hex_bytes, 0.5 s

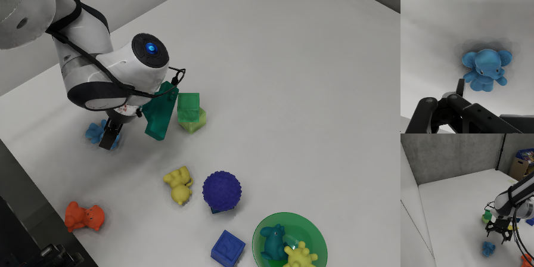R -218 755 495, -40 91 14, -23 5 -97, 88. Camera 831, 0 84 54, 100 0 0

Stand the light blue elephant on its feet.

8047FD801800800800000
